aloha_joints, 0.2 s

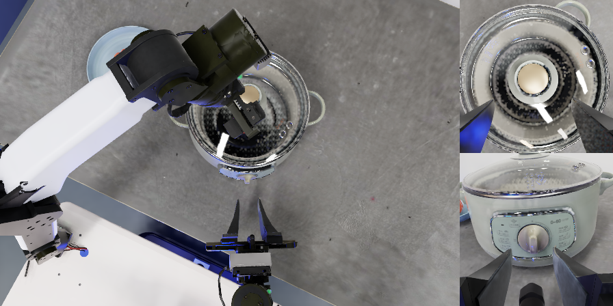R joints 65 90 12 66 37 10, 239 -42 105, 87 44 -21, 44 -90 -7, 36. L joints -34 117 132 -81 -1 -1, 387 57 244, 32 -20 -93, -54 -84 0, 68. Camera 211 -13 805, 15 7 -99, 42 -91 0
[-0.588, 2.035, 2.299, -1.420, -0.018, -0.009, 0.77, 1.136, 1.567, 0.218, 1.145, 0.651, 0.182, 0.40]

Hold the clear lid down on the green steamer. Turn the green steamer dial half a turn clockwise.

[-0.589, 2.024, 2.315, -1.423, -0.017, -0.010, 0.78, 1.135, 1.571, 0.220, 1.139, 0.651, 0.183, 0.41]
